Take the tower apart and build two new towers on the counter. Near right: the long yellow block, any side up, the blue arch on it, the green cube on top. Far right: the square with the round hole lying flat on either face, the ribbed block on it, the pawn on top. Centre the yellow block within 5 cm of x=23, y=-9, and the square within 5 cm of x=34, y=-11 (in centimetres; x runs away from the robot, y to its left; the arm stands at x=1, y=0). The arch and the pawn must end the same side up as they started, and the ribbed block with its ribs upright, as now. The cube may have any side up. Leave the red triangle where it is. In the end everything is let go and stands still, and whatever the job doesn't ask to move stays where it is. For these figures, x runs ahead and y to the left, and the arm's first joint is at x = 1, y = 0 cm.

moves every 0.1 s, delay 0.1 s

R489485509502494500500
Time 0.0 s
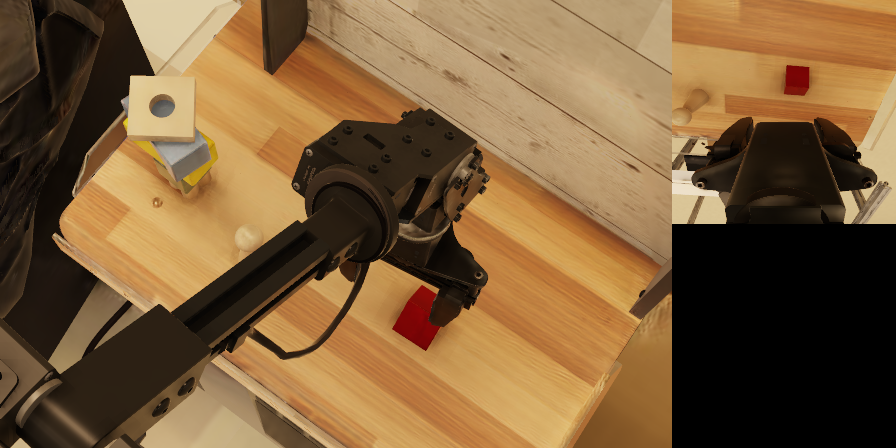C571 R509669298494598482412504548056

R479468519505487499500
R469462527507484499500
R465460531509485498500
R466470529507487498500
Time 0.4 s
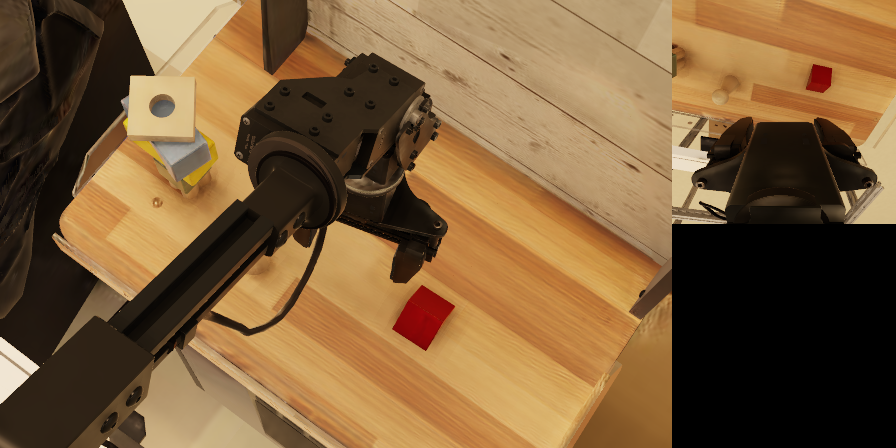C571 R498658306496599486405500533056

R469478525506489498500
R470482524505491499500
R481487516504494499500
R481493517505494499500
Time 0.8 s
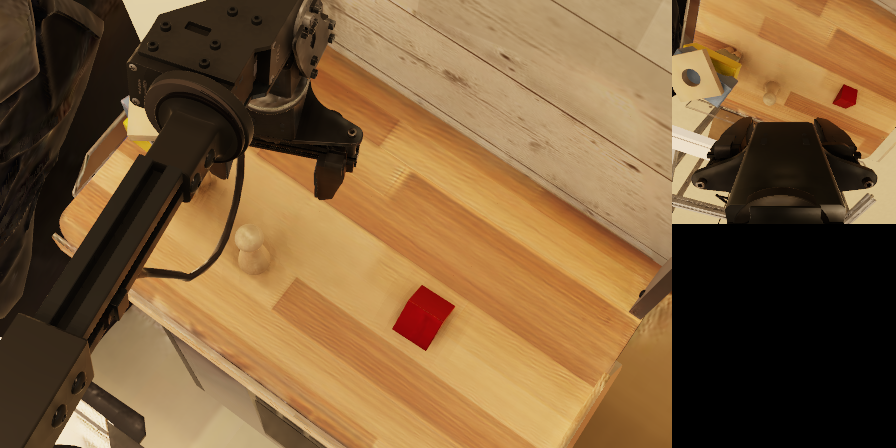C571 R487652314498599490402500518056

R474496521505493499500
R471497524505491500500
R478499520504493500500
R483504516503495500500
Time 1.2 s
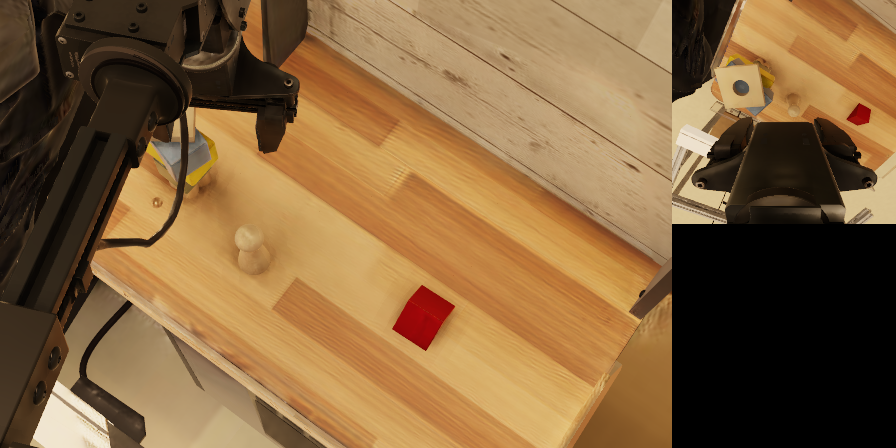C571 R479651320499600494400500508056

R485506514503496499500
R486506513503497499500
R488505511503497500500
R491504510503497500500
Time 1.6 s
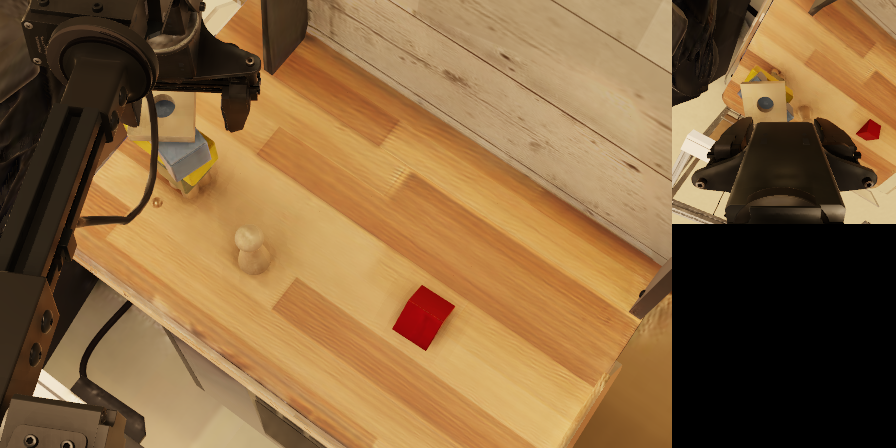C571 R474654324500600495400500503056

R492503509503498500500
R492502508502498500500
R492501508503498500500
R493501508503499500500
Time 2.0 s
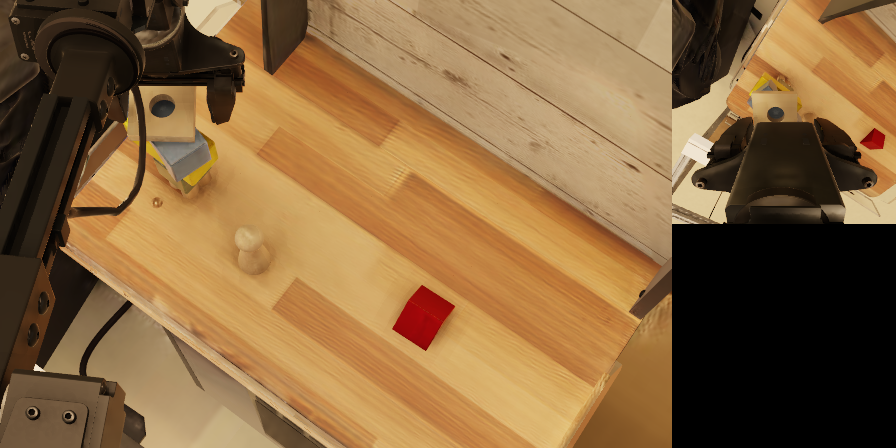C571 R472656326500600496400500500056

R493501508503499500500
R495501506
R497499505
R498498505
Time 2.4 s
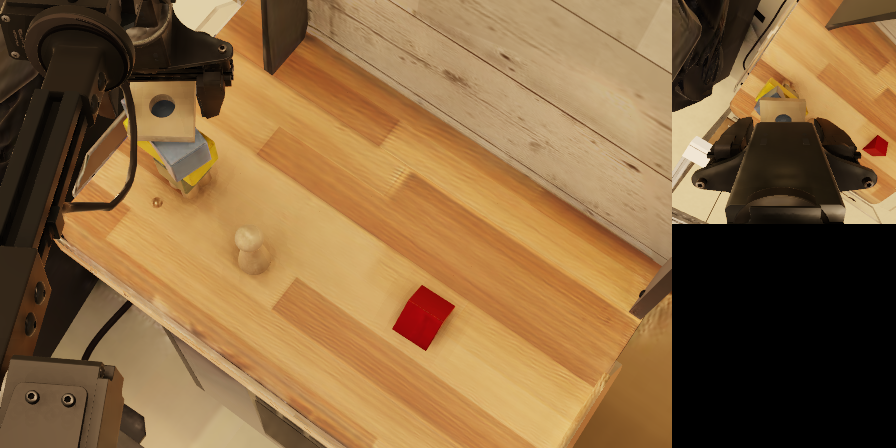C571 R471656326500600496400500499056

R498498504
R498498504
R498498505
R498498503
hold
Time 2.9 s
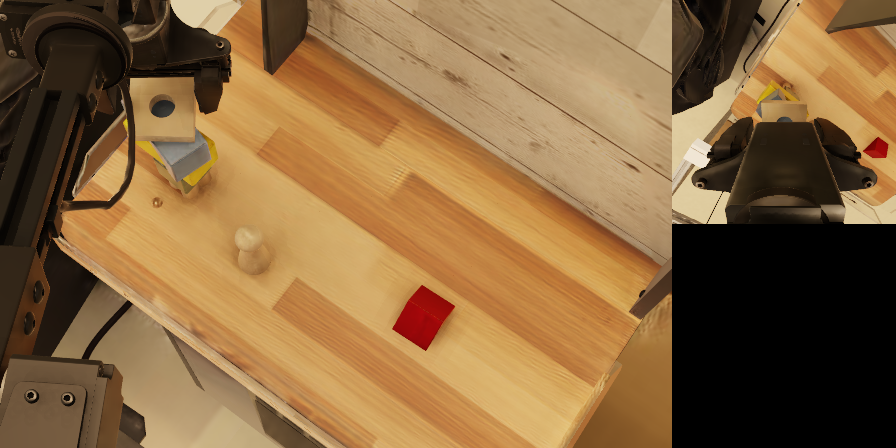C571 R470656327500600498400500499056

hold
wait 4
R501507498499499499500
R502515496498498498500
R501514496498498499500
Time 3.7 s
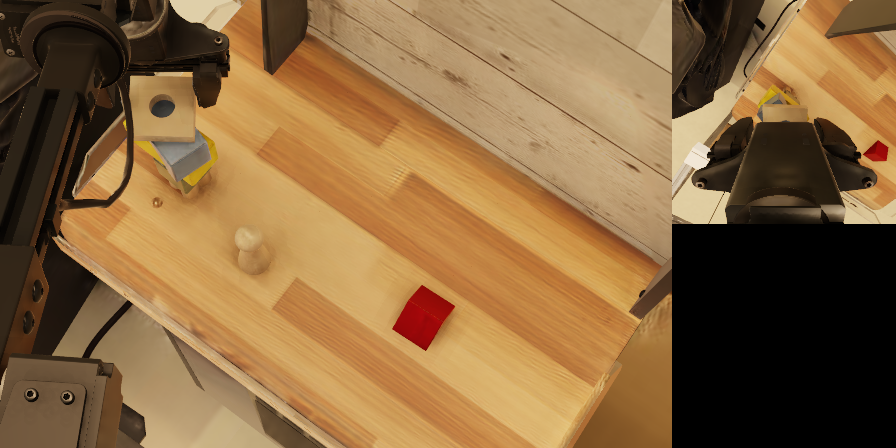C571 R470658328500600500400500499056

R501512496497498499500
R501507497
R501506496
R501504496
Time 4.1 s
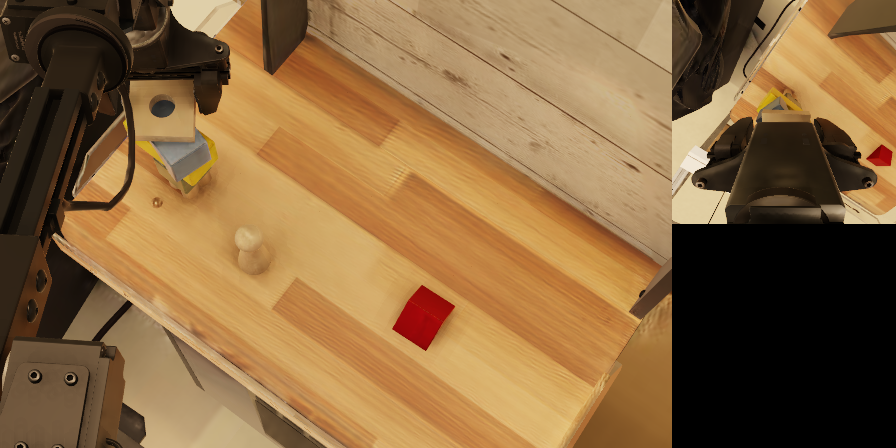C571 R470660328500600499400500499056

R501503497
R501502497498499500476
R502501496498499499476
R501494498500500499487
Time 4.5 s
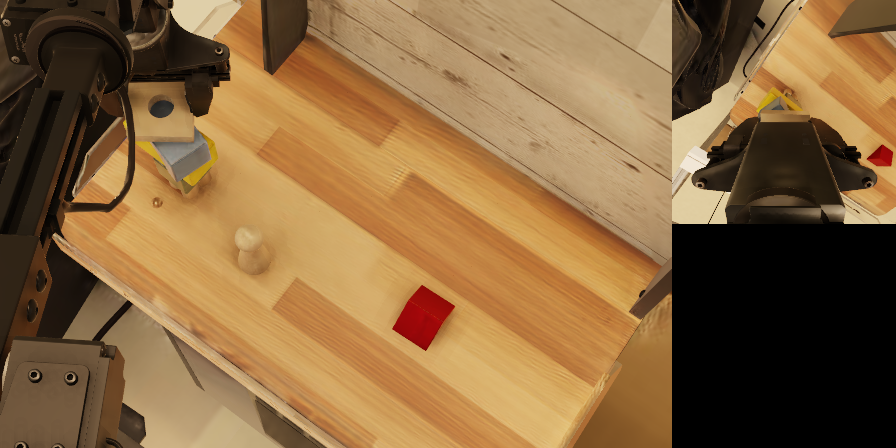C571 R470660328500600499400500499042

R502487500501500500491
R502480500501499500460
R502478499501500499460
R501483501502500499460
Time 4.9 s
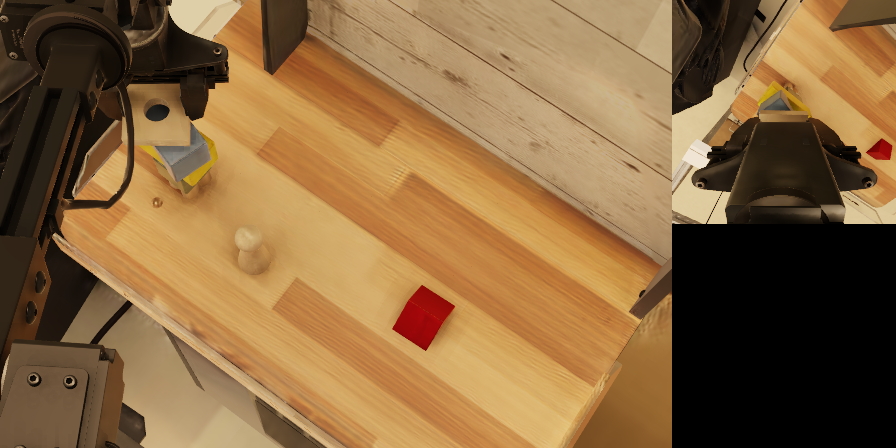C571 R470656327500600497400499499042

R501491501
R502495500
R502495500
R502496500
R502495500
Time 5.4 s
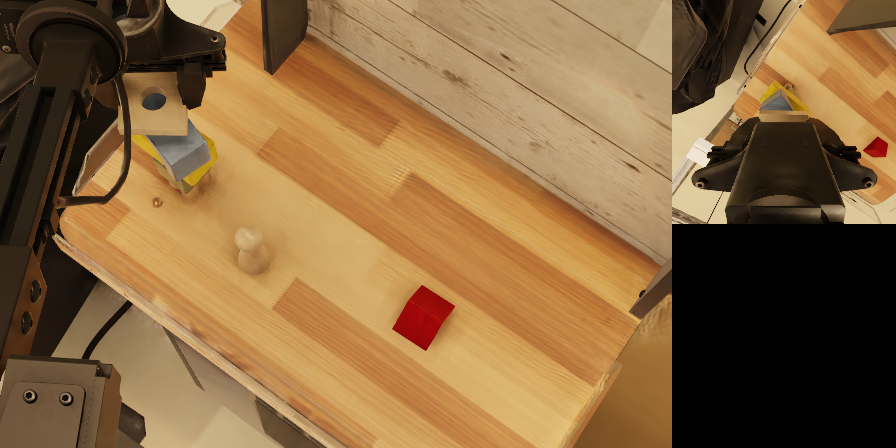C571 R470655327500600498400500499042

R501496499
R501497500
hold
hold
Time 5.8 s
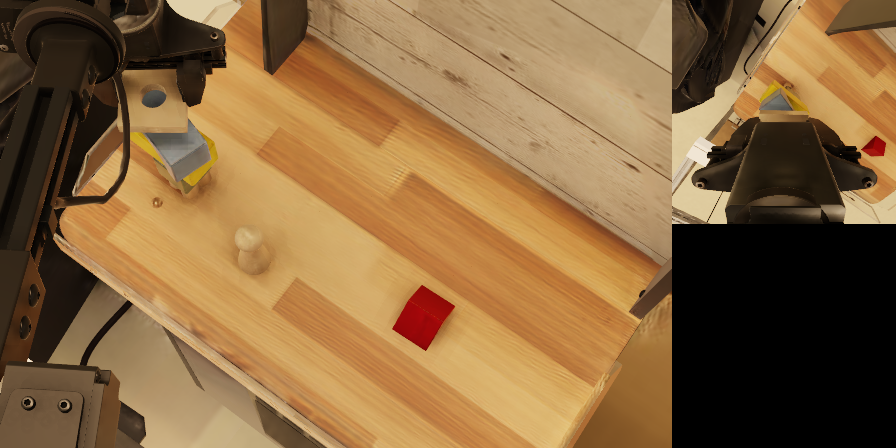C571 R470654327500600498400500499042

hold
R514503493
R527505487
R530506486499501500490
R531508486
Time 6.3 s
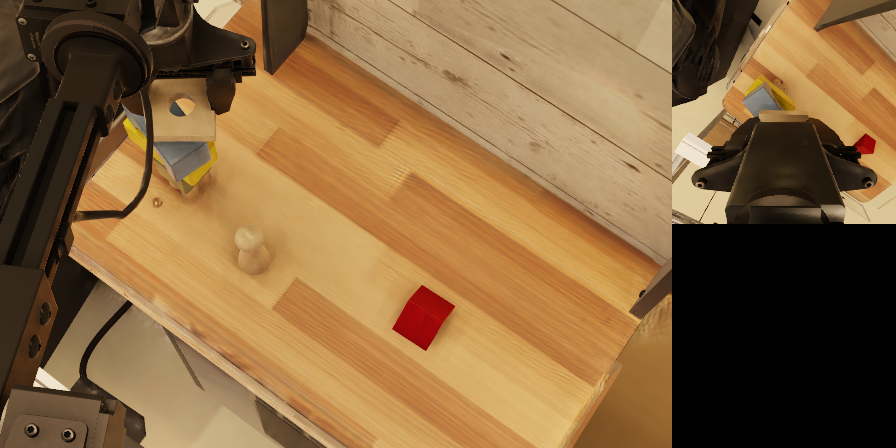C571 R478654324500600498400500498042

R532509485
R534508484
R522506490
R521509490
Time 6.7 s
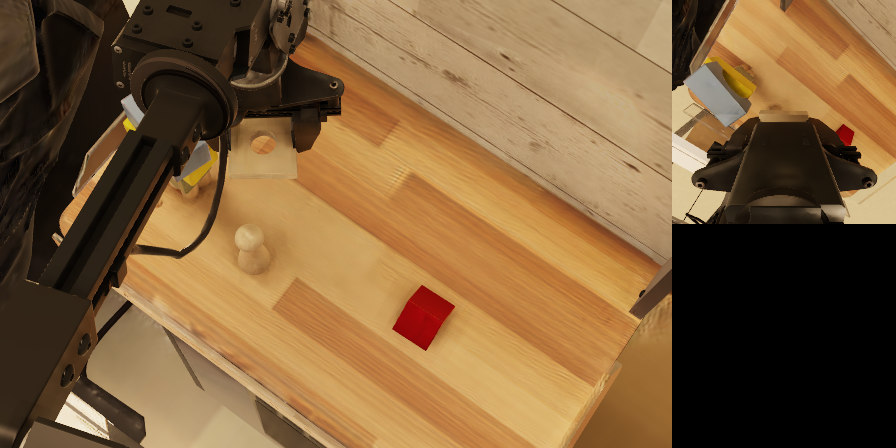C571 R490657319500600498400500498042

R527513488499500501490
R532517484498502501490
R521513489
R520515488498501502490
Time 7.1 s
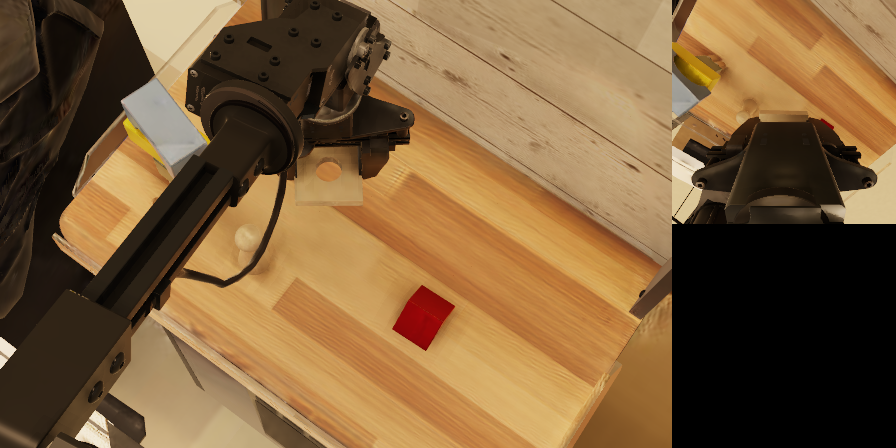C571 R500659315501600499400501500042

R527517487
R532520484498502502490
R520515489498502502490
R520514490499502501490
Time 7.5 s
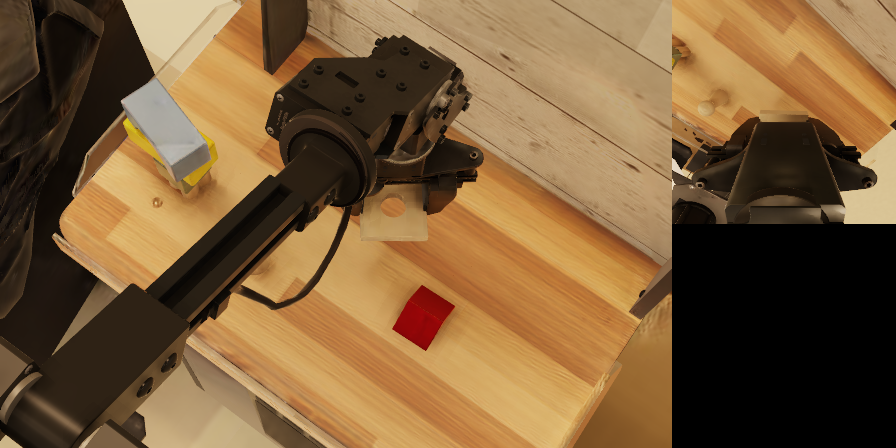C571 R510664310500600498400500500042

R527516491501500500490
R533518489
R521514492
R520516493
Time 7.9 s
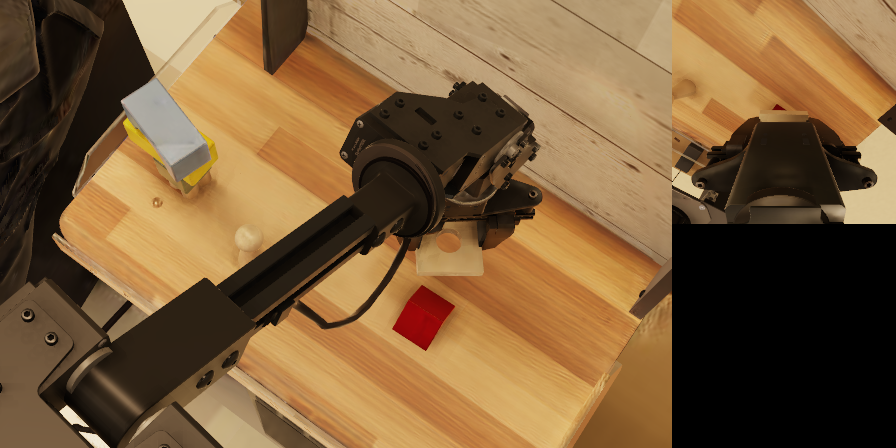C571 R519669306500600497400500500042

R524521491
R528526488
R518519491
R514522493
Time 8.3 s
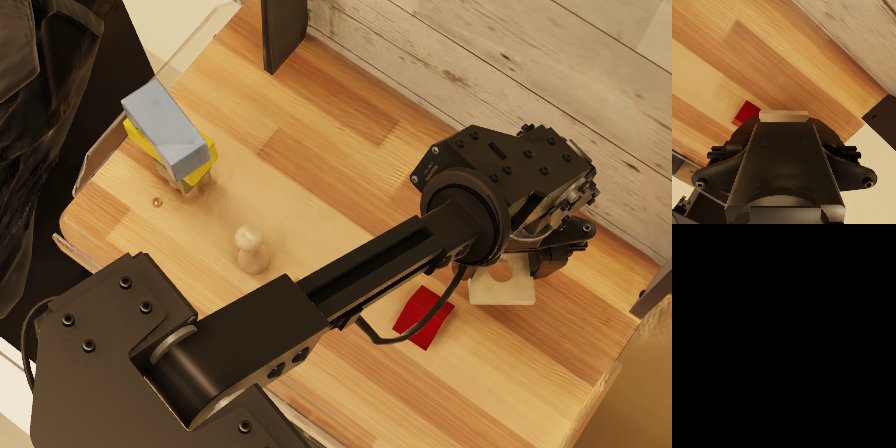C571 R529676303500600498400500499042

R518528493
R513524494
R506523494
R503524497
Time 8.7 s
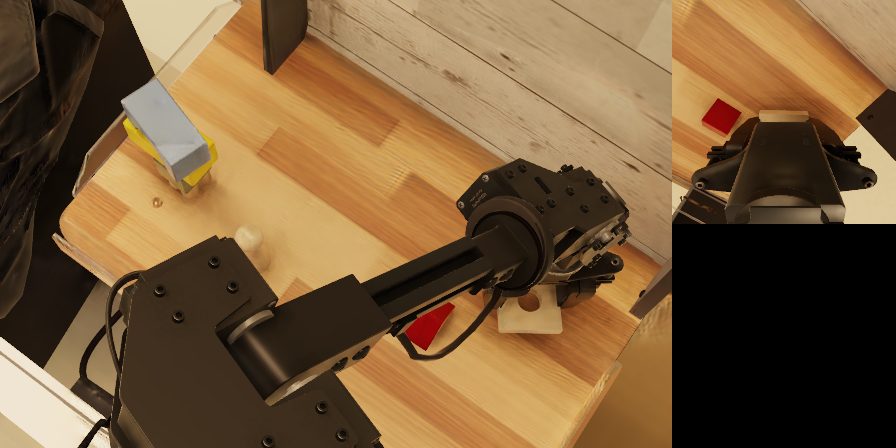C571 R533683301501600498400501499042

R500521498
R498515497
R498510498
R498508499
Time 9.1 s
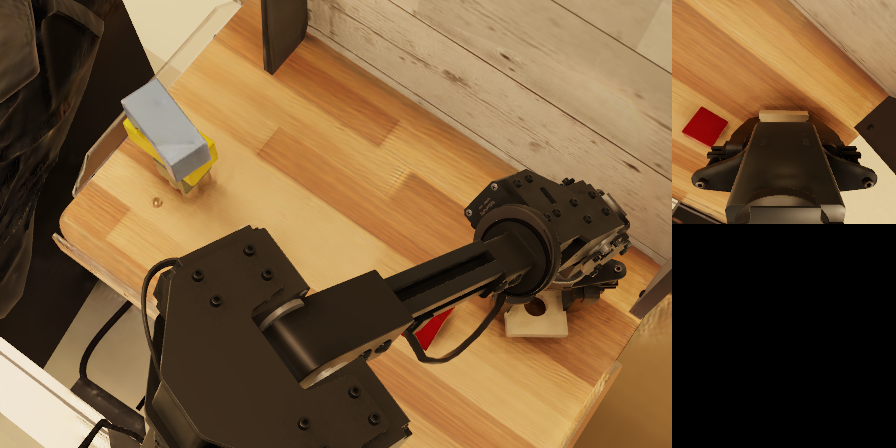C571 R534687302502600499400502499042

R497508498
R498507498
R497505498500501502515
R497503498499501502515
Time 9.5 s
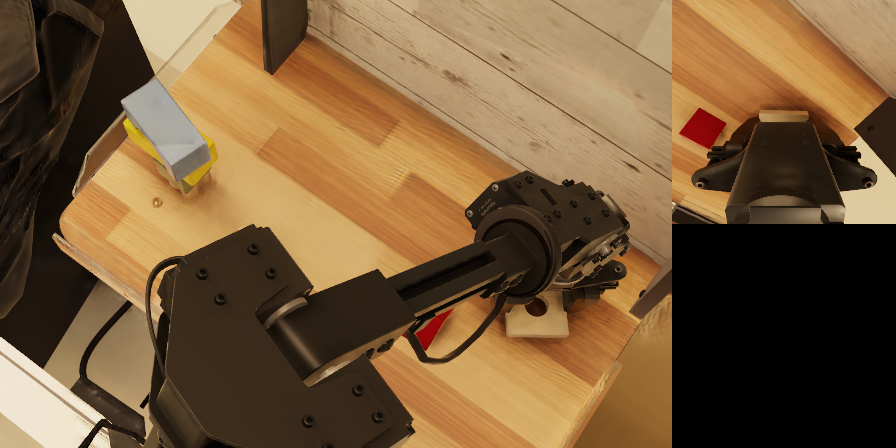C571 R535687301502600499400502499043

R499496498500501501512
R500489499
R500482500500500500500
R500476500
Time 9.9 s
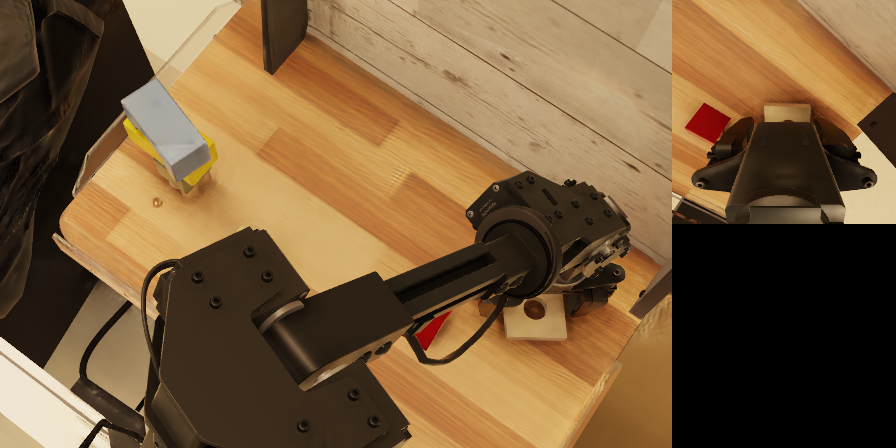C571 R533685300500600497400500499055

R502483501
R501494501
hold
hold
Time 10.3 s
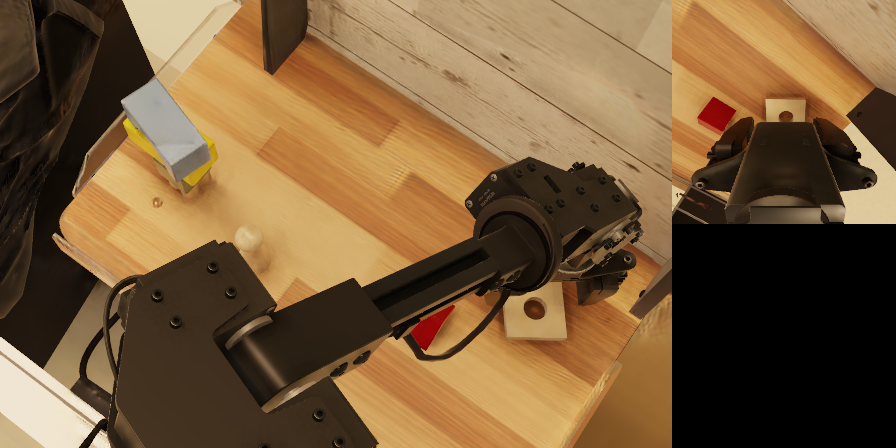C571 R534680301501600498400501499055

hold
R486496504500496501500
R473489509499491502500
R470486509499490501500
R462481514500488500500
R456474516500488501500
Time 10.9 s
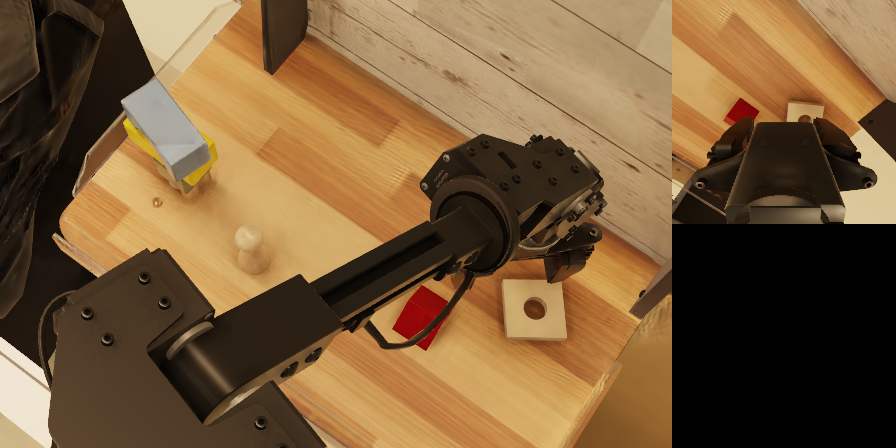C571 R524674304500600498401500488055

R453470518500488500500
R453470519501487500500
R452470521501487500500
R453469523502487498500
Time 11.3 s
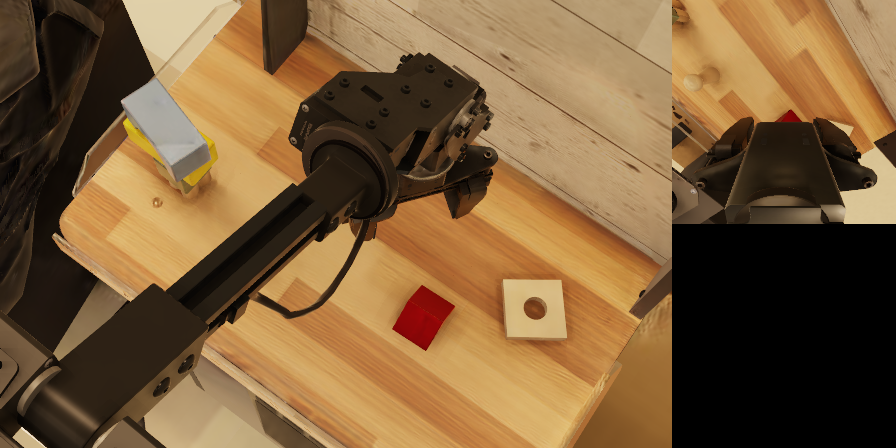C571 R503660312500600497405499469055

R458477520502488499500
R464483517502490499500
R466487514501491500500
R477492509501494500500
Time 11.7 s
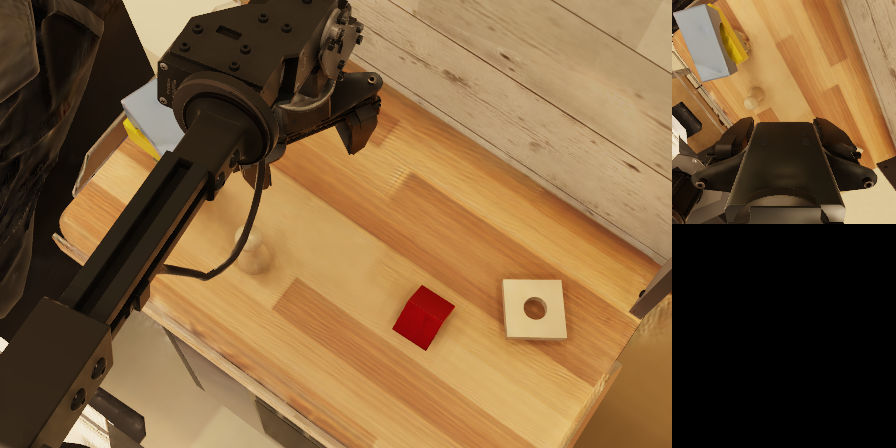C571 R490654318501600498410500457055

R476496510500494500500
R470499512499492500500
R471501512499492500500
R477507508499493500500
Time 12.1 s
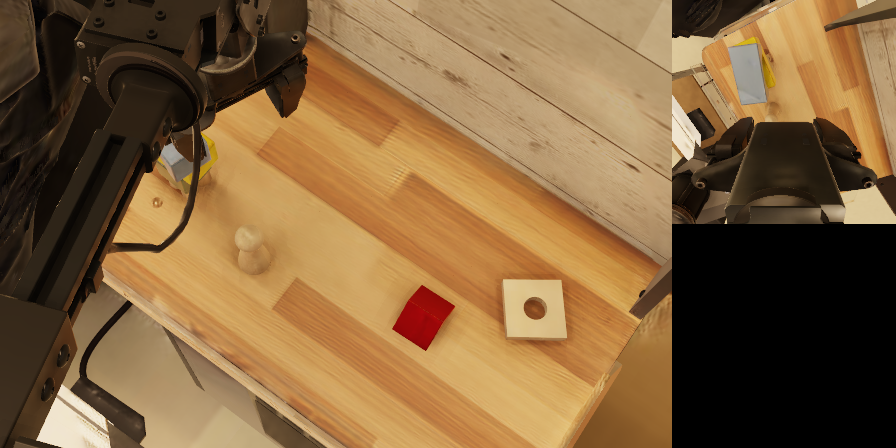C571 R480652322501600500414501449055

R482513505499495500500
R484514505498496500500
R487512504498497500500
R490512503499498500500
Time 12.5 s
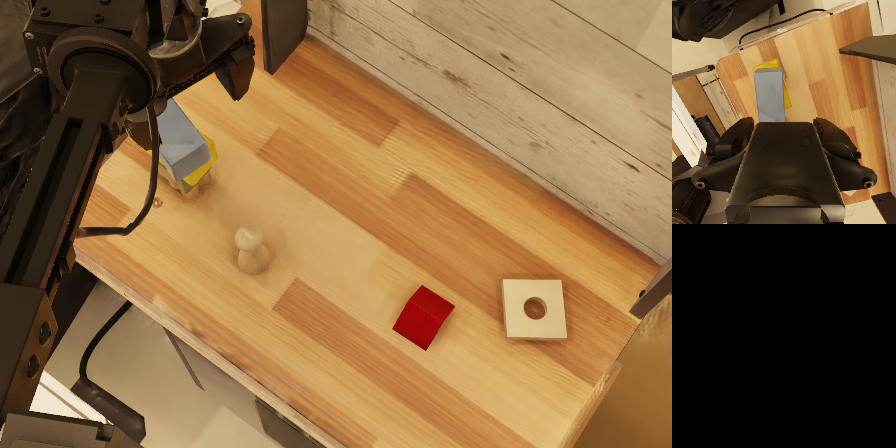C571 R475654324501600499417501444055

R492511502499498500500
R492510501
R492510501498498500500
R493510501
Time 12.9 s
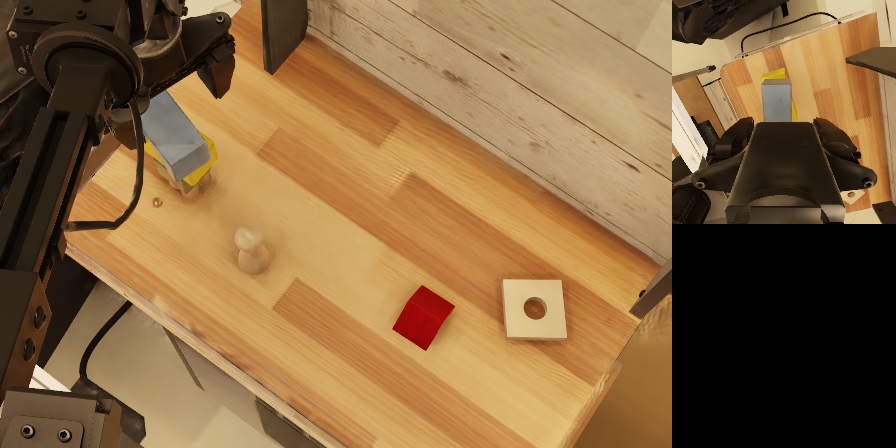C571 R472656325501600500419501441055

R493510501
R496509500
R497507499
R498505499
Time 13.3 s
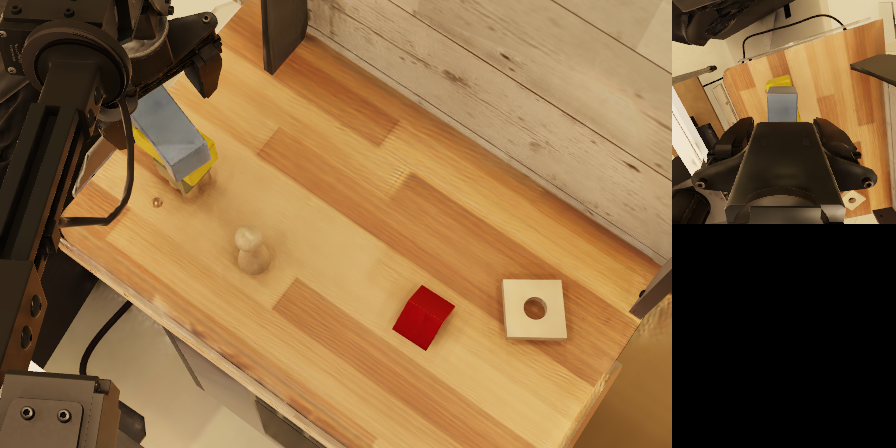C571 R470658325501600499419500441055

R498505500
R499505499
R499505499
R499504500
R500502500
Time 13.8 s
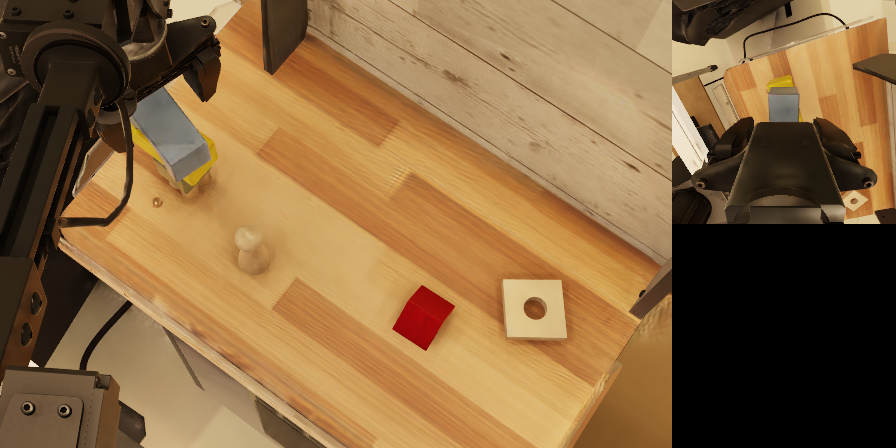C571 R470659325501600499419500441055

hold
hold
hold
R501509500500499500500
R501518501501498500500
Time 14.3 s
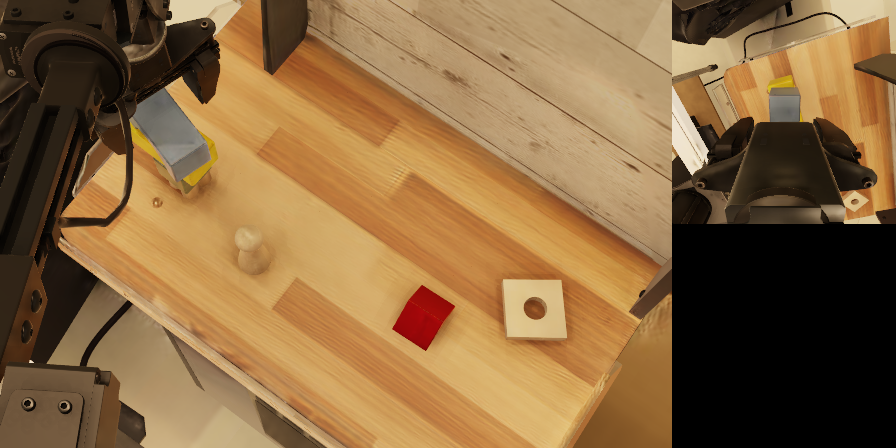C571 R470661326501600500419501441055

R500518500500498500493
R500513500499499500493
R500507500
R500504500
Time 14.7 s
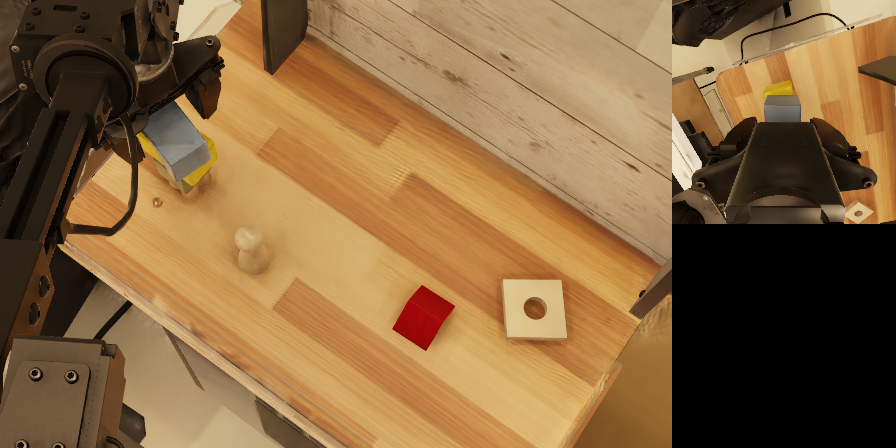C571 R470666326501600499419500441049

hold
hold
R500499499500499500472
R501498499500499500472
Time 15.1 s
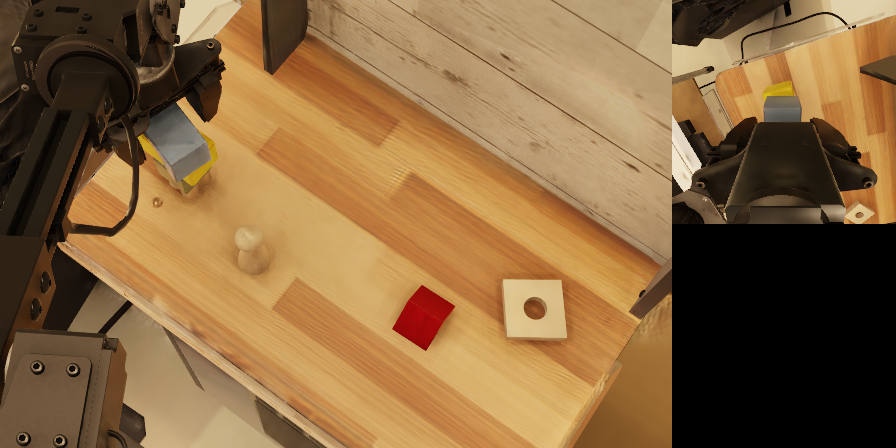C571 R470666326501600499419500441036

R502491501501500500485
R503484503502500500491
R503480503502500500470
R502476502502500500470
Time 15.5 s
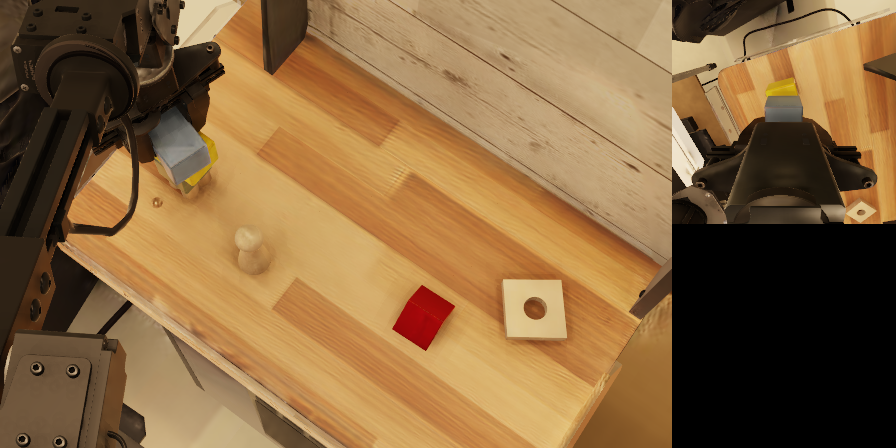C571 R470663325501600497419499441031

R501481502503499500470
R501490502
R501494501
R501494502
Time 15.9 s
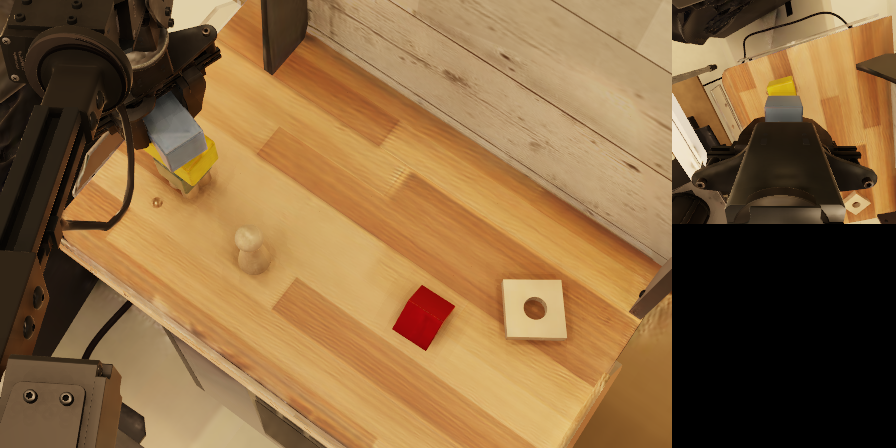C571 R470661325501600498419500441031

R501495501
R502495501
R502495501
R501497501
hold
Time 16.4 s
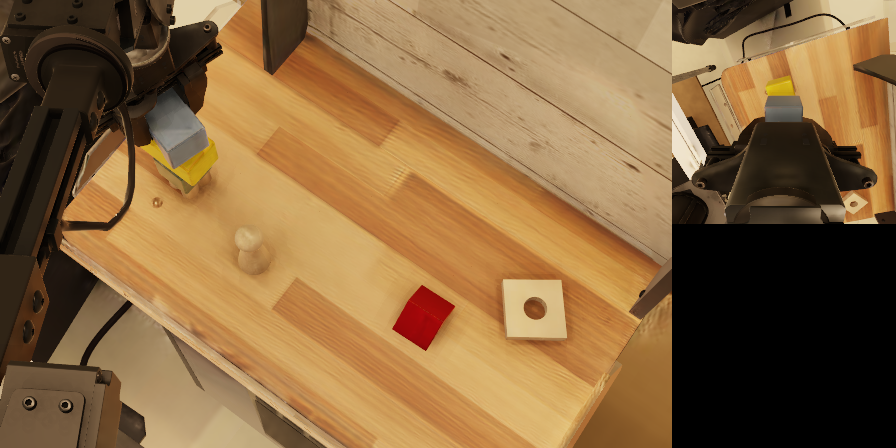C571 R470660325501600499420501441031

hold
hold
R510500489499501500490
R519500477499502500490
R521500476499503500490
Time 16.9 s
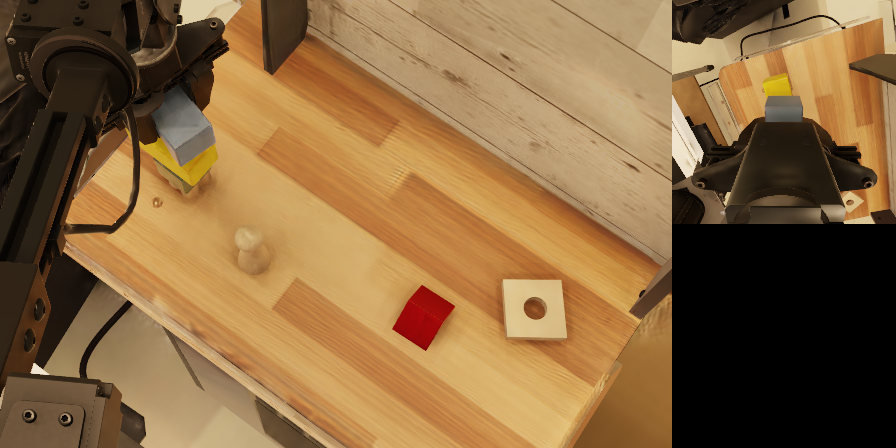C571 R475658321501600500419501441031

R522502476499503500490
R524502474500503500490
R526501472500504500490
R516501483501503500490
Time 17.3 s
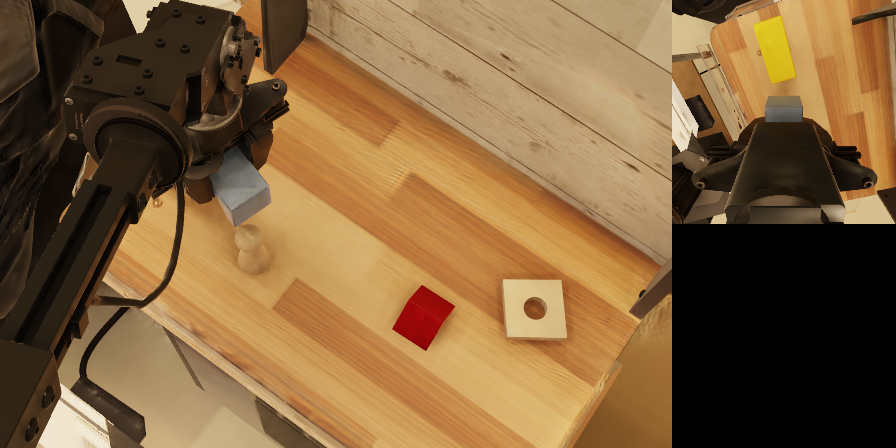C571 R484658312501600499418501443031

R516506484501503500490
R520512478500503500490
R519511479499504501490
R516517482499504501490
